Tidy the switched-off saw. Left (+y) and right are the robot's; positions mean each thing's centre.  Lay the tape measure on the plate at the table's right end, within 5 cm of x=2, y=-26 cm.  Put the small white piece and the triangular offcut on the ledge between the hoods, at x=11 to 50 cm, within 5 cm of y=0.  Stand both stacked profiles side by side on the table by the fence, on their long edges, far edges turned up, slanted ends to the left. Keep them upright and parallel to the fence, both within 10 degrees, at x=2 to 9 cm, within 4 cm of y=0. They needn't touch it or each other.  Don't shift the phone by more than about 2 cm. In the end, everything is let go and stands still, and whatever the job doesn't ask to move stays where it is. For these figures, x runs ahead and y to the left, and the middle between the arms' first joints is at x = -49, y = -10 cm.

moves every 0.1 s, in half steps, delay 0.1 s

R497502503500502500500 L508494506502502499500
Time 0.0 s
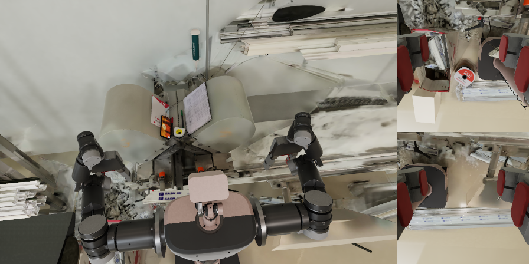C556 R599798394500600500599500512105e623745373 L387793376499600501599501510105e370741351

R497504505500506500500 L514486513504502501500
R497504505501508502500e529486494 L517484516504504501500e485470498
R497504505501508502500e539480492 L517484516504504499500e476464494
R503502503 L502490508
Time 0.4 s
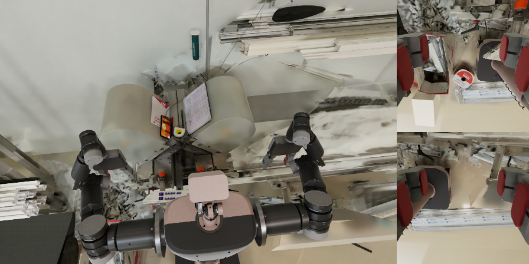C556 R597799395499600500600501508106e625744373 L391791379500600503600500508106e369737351

R504502501501502498495 L506490509504502501500
R499502502502504499495e521484494 L512486513504504501500e491476498
R499502504e526480495 L515484517504504501500e491472498
R503502503500504500500 L515484517506502500500
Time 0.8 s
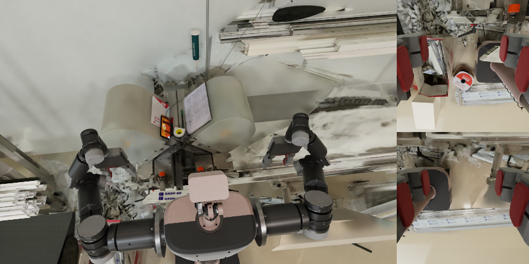C556 R596800396499600501600501506101e629742372 L393789381500600506600500506106e368733351

R501502502500506500500 L516484514506504498500
R499502504 L517482516504504499500
R499502504500504500500 L517482516504504501500
Re514490496 L509490510
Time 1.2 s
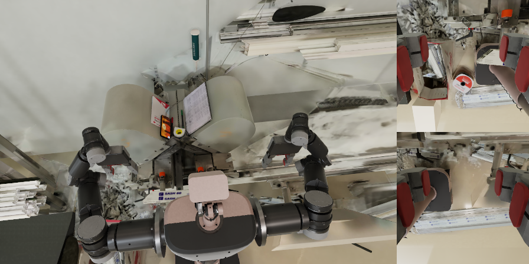C556 R596800396499600500600501503102e630741372 L397785384500600509600500503106e369730352

R501502502e514490496 L509490510504502501494
R503502503502504499500 L514484515504504501494
R499502502502506499500 L517482516504504499500
R499502502 L517484516506504498500
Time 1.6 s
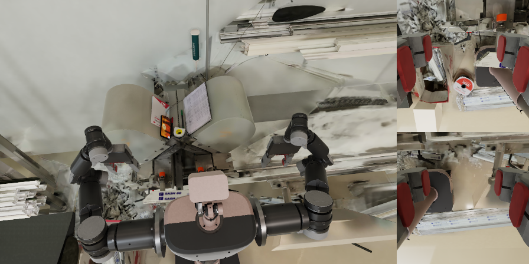C556 R596801397499600501600501501101e631740372 L400783386500599511600500501100e371728353

R499502502500504500500 L517484516506504500500
R499502504 L517484516504504501500
R499502504501504502500 L517484516504504499500
R499502502 L514484515504502499500
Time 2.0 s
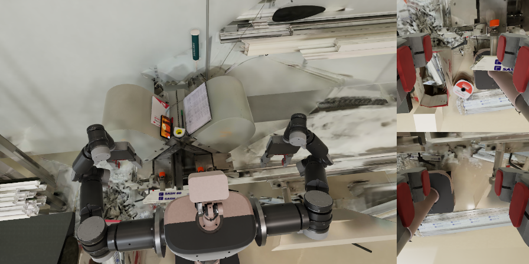C556 R595802397499600501600501499101e631740372 L404780389501599514600499498100e374725355

R501502502500504500496 L514484515506502500500
R501502502500506500500 L515484517506504500500
R499504502 L517484516504504501500
R499504504500504500500 L517482516504504501500e528496511
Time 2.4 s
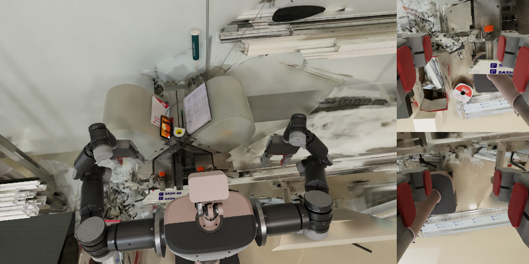C556 R594802398498600501600502496096e631741372 L408776392502598517600499496100e376723356

R499502504500506500500 L517482516504504499500e525500510
R499502502 L519484516506504498500
R497502503502504499500 L516484514506504500500
L511488511
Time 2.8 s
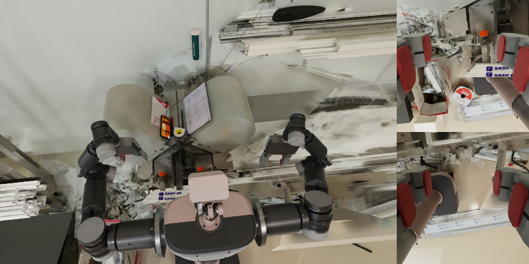C556 R593803398498600501600502493096e630741372 L411773395502598521600499493100e381722358

R499502502500504500500 L511488511502502499500
R497504505501508502500 L516486514504504499500
R495506505501508502500 L521484515506504498500
R496506507500506500500 L519484516506504498500
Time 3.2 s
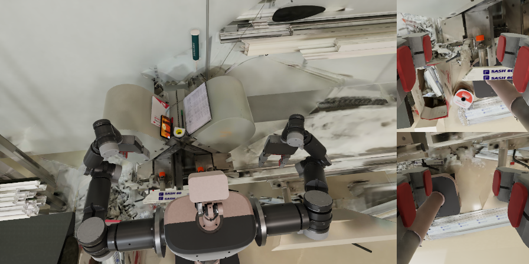C556 R592804399497600502599503489096e630742372 L415770398503597523600499491100e387722359

R499502504 L511490510
R495506505501508502495 L511492510502502501500
R490510509502514501500 L516488512504502501500
R488512509502514501500 L519488516504504499496
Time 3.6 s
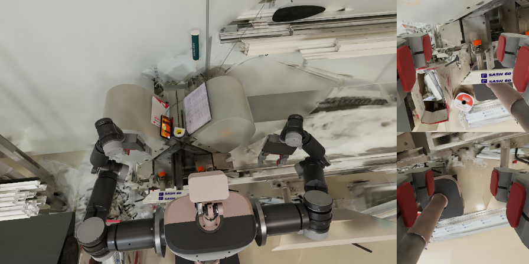C556 R590805400496600503599504483090e629743372 L418768401504597526599499489100e395723361

R489512511501514502500 L519490516504504499500
R489510511501514502496 L519490516
R489510511501514502500 L519492518504502499500
R488512509501514502500 L523494517506504498500e508498500
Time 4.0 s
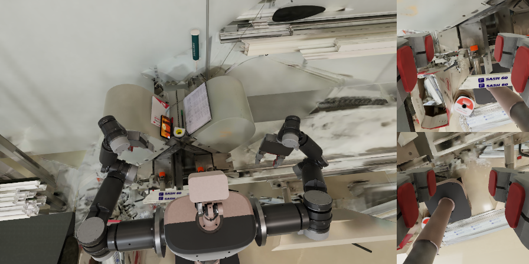C556 R587808403495600504596506473086e627745372 L422766405505596528599499487094e404724361

R488512509502514501500 L517496516
R489512511502514501495 L515498517504502499500
R487512512501514502500 L517498518
R488512509501514502500 L517500518504502501500
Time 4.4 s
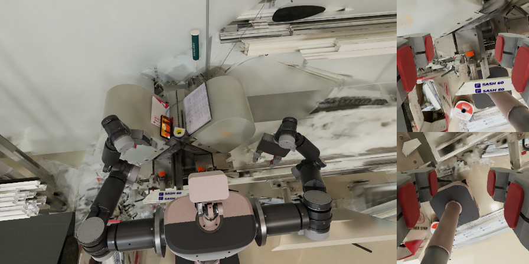C556 R584810405494600506593508463080e626747372 L426765409506595531599499485095e405724362

R488512509501514502500 L517502518e490500501
R489510511501514502495 L517504518504502499500e488500501
R489510511502514501500 L515508517
R489512511502514501500 L515508519504500499500
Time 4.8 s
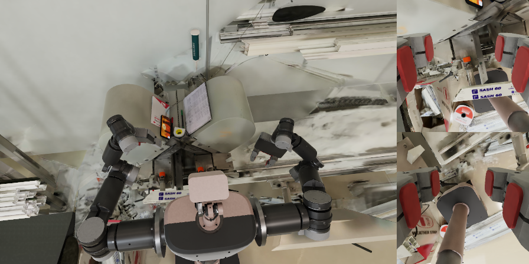C556 R581813407493599507588510453075e624749372 L430765413507594534599499483095e405724362

R488512509501514502500 L513508517
R488512509501514502495 L513508517502500499500
R487512512502514501500 L515508519504502501500
R489512511502514501500 L515508517
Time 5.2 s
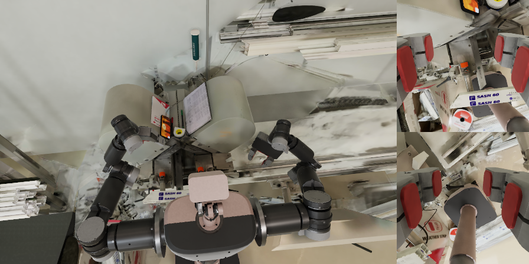C556 R577816410492599510582512444072e622752372 L434768417507593537598499483095e405725362

R488512509501514502500 L515510517504500499500
R488512509501514502495 L515508519
R489512511501514502500 L515508519502502499500
R489512511501514502500 L515508519504502499496e518514499
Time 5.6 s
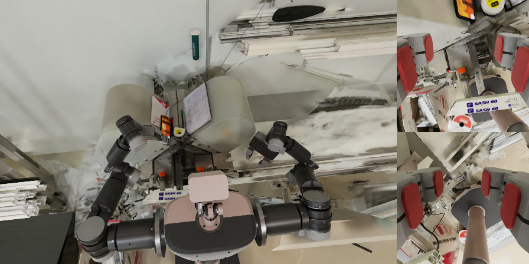C556 R573819412491599511575514435067e619754372 L438769421508592539598499482095e407727362

R489510511502514501500 L513508517e520516499
R489510511502514501495 L515508517504500499496
R488512509501514502500 L515508517
R488512509501514502500 L515510517502500501500
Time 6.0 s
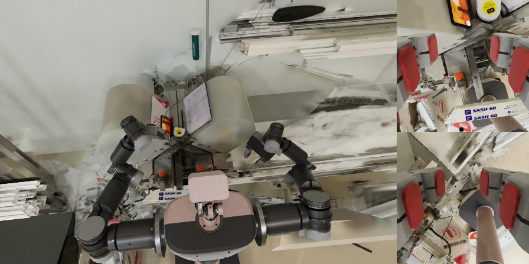C556 R571821414491599513568516429060e617756372 L441771425509591541598499481084e409729362

R489512511501514502500 L515508517504500501500
R487512512501514502494 L515508519
R489512511502514501495 L513508519504502499500
R489512511502514501500 L513508517
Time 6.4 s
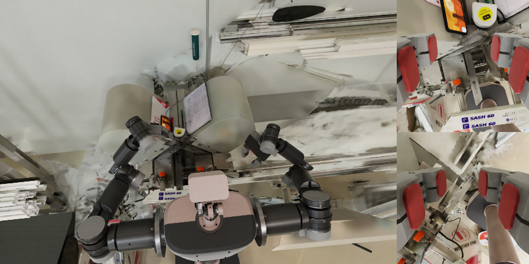C556 R567823417491598515560517422054e614758371 L445773429509590543598499481083e410730362

R488512509501514502500 L515510517502500499500
R488512509501514502495 L515508519504500499500
R487512512501514502495 L515508517
R489512511501514502500 L513508517504502501500
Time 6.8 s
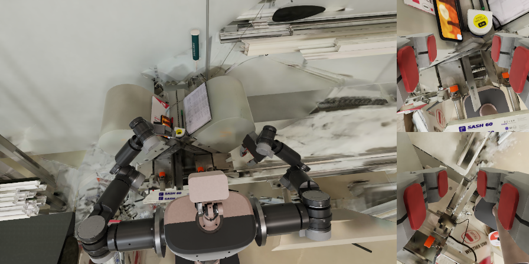C556 R564826419491598517551519416049e612760371 L448775433511588545598498480084e411732362

R489512511502514501500 L513508519
R488512509502512501491 L515510517502500499500
R488512509501512502490 L515508517504500499500
R489514511501512502500 L515508519
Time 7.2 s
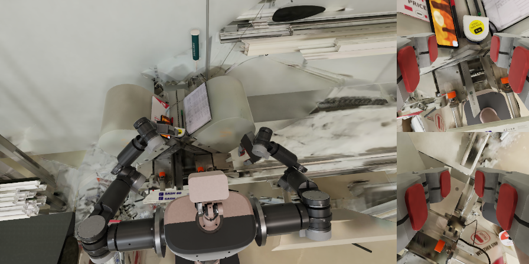C556 R560829421491598519541521411038e609762370 L452777437511587548598499479086e412733361

R489514511501512502500 L515508519502502499500
R490514509501510502500 L515508517504502499500
R490512509500510500500 L515508517
R489514511500510500500 L515508519504500501500
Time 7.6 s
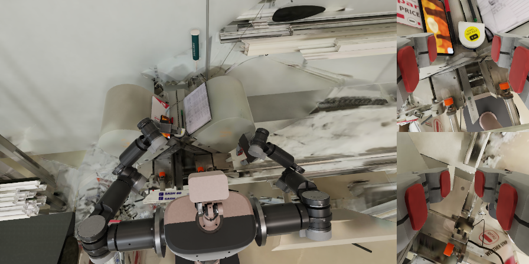C556 R558832423491598520535522409041e606763370 L455779441512586549598499478084e413734361

R489514511502508501500 L513508519
R490514509502508501500 L513512517502500499500
R490514509500508500500 L513510517502500499500
R490516509500506500500 L511512518502502499500
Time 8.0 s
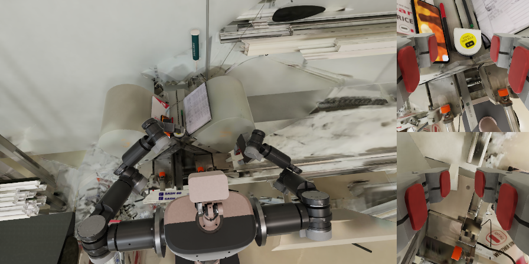C556 R554835425492597521528523407042e603764369 L459781445512585551598499478086e415734361

R490514509500506500500 L509514518
R492516508 L507516519502500499500
R492516508 L506514515
R498510507 L504510507
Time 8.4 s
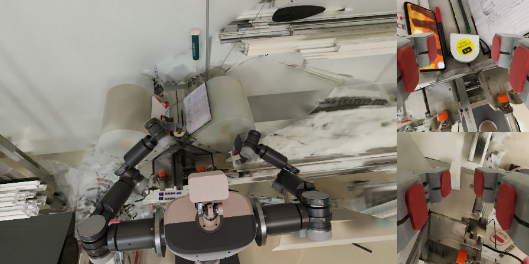C556 R552838427492597522525523406041e601764369 L461784449513584552597499478084e415735361

R500508506 L502510508
R498510507 L503512512
R497510505500502500500 L503510510
R497510505 L501510510
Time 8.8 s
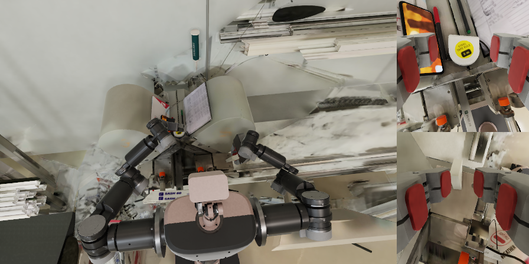C556 R550840428492597522525523406039e600764369 L462787451513584552597499478084e416735361

R497510505 L500510508
R497508505 L500510506
R499506504 L500508506e490500503
R499506504e490508494 L500508506e490498503
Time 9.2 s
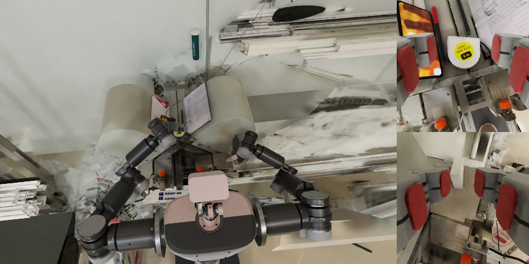C556 R549842429492597522525523406040e599765369 L463789453514584552597498477084e416736361

R499506504e490508494 L500506506
R499506502 L500506506
R501506504 L499506504
R501506502 L499504504
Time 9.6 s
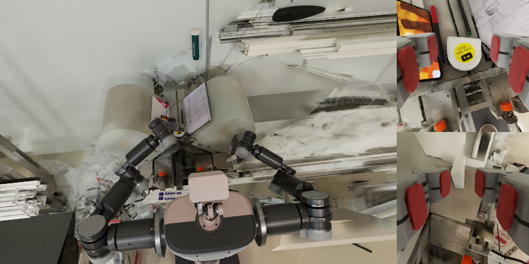C556 R548844430492597522525523406042e597765369 L463791454513584552597499478084e415735361

R501504502 L499504504
R501502504
R503502503 L501502502
R502502501 L499502504
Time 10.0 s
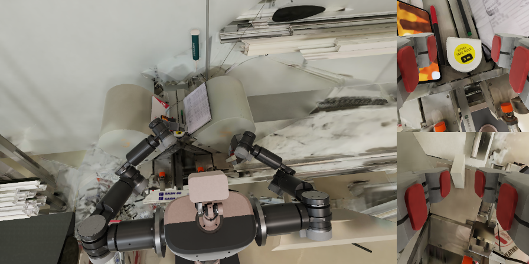C556 R547845430492597521525523406042e596766368 L463792455513584552597498478085e416735361

R501504502 L499502502
R501504504 L501502502
R503502503 L501502502
R503502503 L499502502
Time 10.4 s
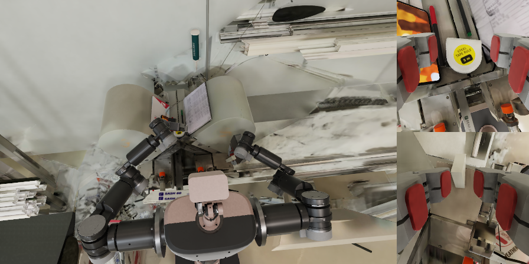C556 R547846430492597521525523406040e596766368 L463793455513584552597498478084e416735361

R502504501 L499502504
R501502502 L499504502
R501502502 L499502502
R503502503 L501502502
